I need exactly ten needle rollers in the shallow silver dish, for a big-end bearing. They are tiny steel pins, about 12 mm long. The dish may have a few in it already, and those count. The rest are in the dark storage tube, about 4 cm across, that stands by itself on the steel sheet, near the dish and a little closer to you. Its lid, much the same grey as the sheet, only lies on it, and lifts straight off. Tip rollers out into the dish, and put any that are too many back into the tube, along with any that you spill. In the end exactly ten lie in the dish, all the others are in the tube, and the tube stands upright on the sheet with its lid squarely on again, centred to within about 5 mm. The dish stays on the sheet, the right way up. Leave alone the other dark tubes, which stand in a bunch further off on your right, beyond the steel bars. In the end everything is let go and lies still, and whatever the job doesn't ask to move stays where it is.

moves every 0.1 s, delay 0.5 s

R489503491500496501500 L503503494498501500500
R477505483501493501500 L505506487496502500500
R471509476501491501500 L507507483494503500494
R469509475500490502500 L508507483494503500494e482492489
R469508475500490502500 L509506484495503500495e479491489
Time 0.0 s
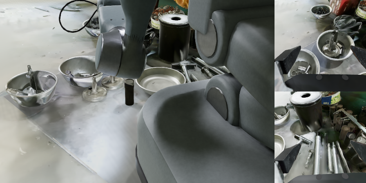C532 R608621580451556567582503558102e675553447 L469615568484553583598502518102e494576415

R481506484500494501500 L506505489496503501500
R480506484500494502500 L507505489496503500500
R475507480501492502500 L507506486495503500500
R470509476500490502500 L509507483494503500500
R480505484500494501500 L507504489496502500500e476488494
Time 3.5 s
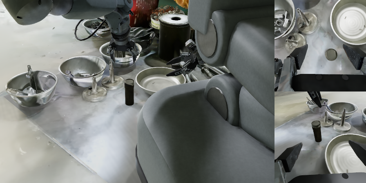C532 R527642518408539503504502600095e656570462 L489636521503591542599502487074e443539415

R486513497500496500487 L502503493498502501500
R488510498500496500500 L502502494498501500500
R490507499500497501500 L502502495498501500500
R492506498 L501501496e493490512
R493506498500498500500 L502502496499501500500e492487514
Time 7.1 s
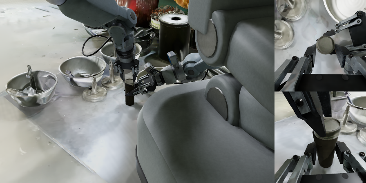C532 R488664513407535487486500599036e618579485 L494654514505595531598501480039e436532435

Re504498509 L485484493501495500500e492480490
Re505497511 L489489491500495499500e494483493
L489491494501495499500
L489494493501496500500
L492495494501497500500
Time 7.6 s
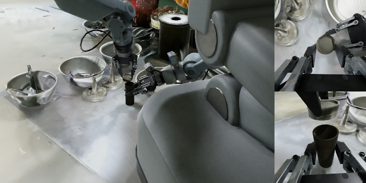C532 R488664514407535487486500599036e618579486 L490646513503595532599502485039e434527433

L495496494500497500500
L495497495
Re504497510 L495497497501498499500
Re504497511 L494497497501497499500
L495497496
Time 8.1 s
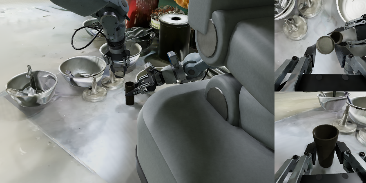C532 R488664514407535487486500599036e619579488 L484642509501594534600501493039e432520428

L498497498
hold
hold
hold
hold
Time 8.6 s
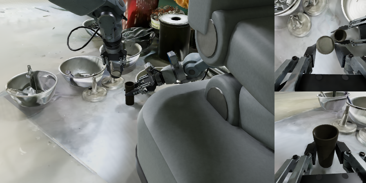C532 R488664514407535487486500599036e619578490 L481640507500594534600501497039e431518425

hold
hold
hold
R501491501503499499490
R502483502506497498490
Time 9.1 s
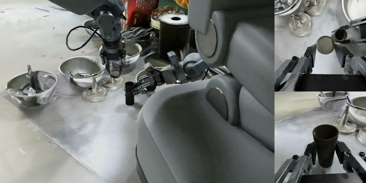C532 R488664514407535487486500599036e620578491 L481640507500594534600501497039e431517425

R504473508511495498490
R504467512515493498490
R505468516517492498490 L503502501500499500500
R505471516517491498490 L505503502501498500500
R505478514517491498490 L508504504501497500500
R505483514517492498490 L509506504500496501500
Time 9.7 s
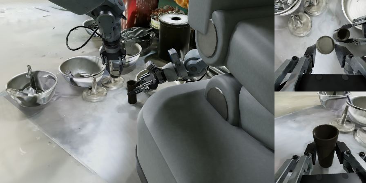C532 R491661515410540487482493598036e626577493 L481640507500594534600501497039e431518425

R505488513517492497490 L510506506501496500500
R505490512517492497490e509489518 L510506506501496500500
R505492512517492497490 L508506505501496501500
R505494511517491497490 L510506506501496500500
R505495511516491497490 L509507505500496500500
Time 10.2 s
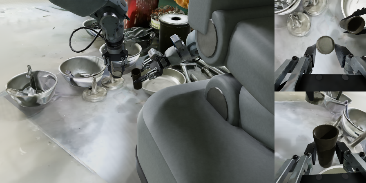C532 R497652523415551488467465588036e636572501 L484641508498594535600501501038e432520427

R505496512516492497490 L508506506501496501500
R505497512517492497490 L509506506501496500500
R505498511516492497490 L510507504501497500500
R505499511516492497490 L508506505501496501500
R505500511517492497490 L509506505500496501500
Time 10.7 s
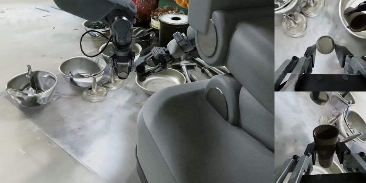C532 R501651529420560492451445568036e640567508 L489644511496593536600501509038e434527431

R505502510516492497490 L510506506500496500500
R505503509516492497490 L509506506501496500500
R505504511517492496490 L508506505501496500500
R505506510516492496490 L509507505501496500500
R504507510516492497490 L509506505501496501500
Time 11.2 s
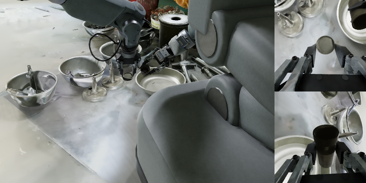C532 R506653535426567501439432540036e642564513 L493647513493593537599502515038e437533434

R505510510516492497490 L509506505501496501500
R506513510516492496490 L509506505501497500500
R506515510516492496490 L508507505500496500500
R503515508515493497490 L507506505500496501500
R501513505512494497490 L507505505501497500500
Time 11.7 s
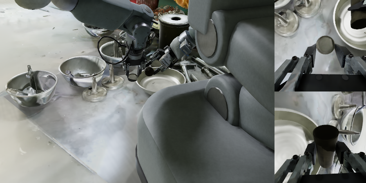C532 R510657541430570511431429510036e642561517 L498650516490592538597501522038e441540438

R500511504510495498490 L505504503
R498504503506497499490 L502503502
R499504502504497499490 L503502502500498501500
R497503502505497499490 L502502502
R498504503506498499490e496504496 L504502502
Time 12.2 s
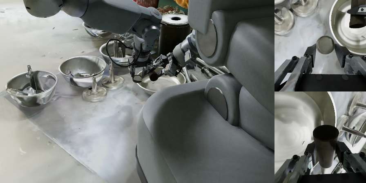C532 R514665546433571522426436481036e640561518 L503652519488592538596501528038e444545441

R497503501505497500490e497504496 L501502502501499500500
R498504501504498500490 L502502502501498500500
R499504503505498499490 L503502502
R497502500503498500490 L502501502
R496500498
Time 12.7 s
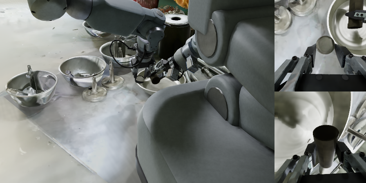C532 R515668548434570526426440470036e638561519 L505653519487592538595501530038e446547442

R495498499
R495497498
R495497498
R496498499
R497498499
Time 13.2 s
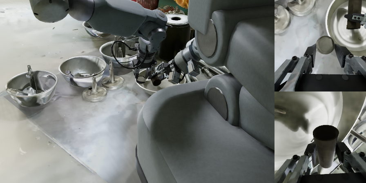C532 R517671549434569528426443465036e637562518 L506654520487591539595501531038e447549442

R498499500
hold
hold
hold
hold
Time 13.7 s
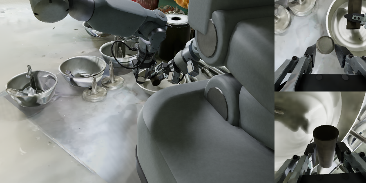C532 R516671549433569528426443464036e637562518 L505654520486591539595501532038e447549443

R503500491
R506500482
R503501493
R499503510
R501501506
R505499491
R503501494
R499503509
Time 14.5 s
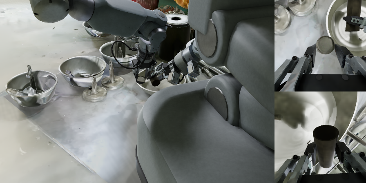C532 R516670545433569527427442464036e638563517 L505654520486591539595501532038e447549443

R501501506
R504499490
R503501494
R499503509
R498501515
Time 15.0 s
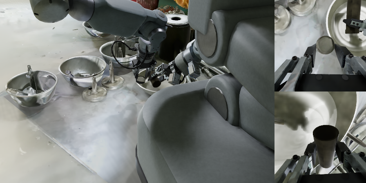C532 R516671546433569527426443464036e638563517 L505654520486591539595501532038e447549443

R498499508
hold
R501502499
hold
hold
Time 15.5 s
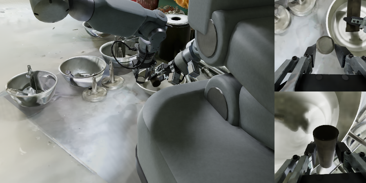C532 R515670549433569528426443464036e638562517 L505654520486591539595501532038e447549443

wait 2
R503500491
R506500482
R503501494
R498501512
R500499508
R504497493
R502499497
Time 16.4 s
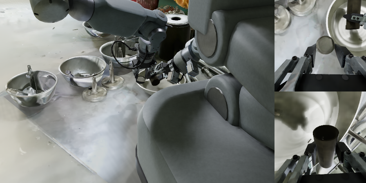C532 R516670546433569528427442464036e637562517 L505654520486591539595501532038e447549443

R498501512
R500499509
R503497493
R502500496
R498502511
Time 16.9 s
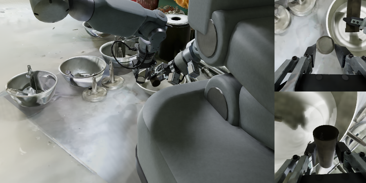C532 R516671544433569527426442464036e638563517 L505654520486591539595501532038e447549443

R497499517
R498497511
R500499503
hold
hold
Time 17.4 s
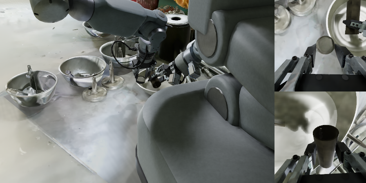C532 R516671546433569527426443464036e638563517 L505654520486591539595501532038e447549443

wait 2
R504499493
R509499484
R505500495
R498502511
R501499507
R506497492
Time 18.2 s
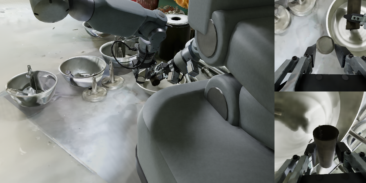C532 R515670548433569528426442464036e637562518 L505654520486591539595501532038e447549443

R504500495
R498502510
R501500507
R507498492
R504500495
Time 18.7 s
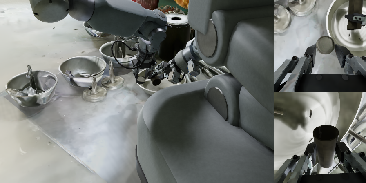C532 R517669547433568528426442464036e638562517 L505654520486591539595501532038e447549443

R499502510
R501499507
R507498492
R504500495
R498502510
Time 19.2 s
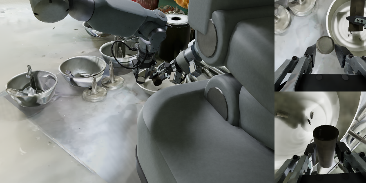C532 R519670545433569527426443464036e640562517 L505654520486591539595501532038e447549443

R496499515
R498498509
hold
hold
hold
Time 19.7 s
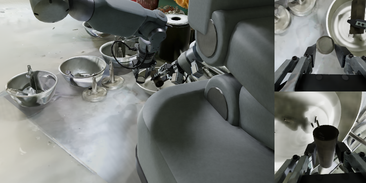C532 R519671547433569527426443465036e640562517 L505654520486591539595501532038e447549443

hold
R504500501
R508501503
R510501504
R510501503
R508501493
R508500483
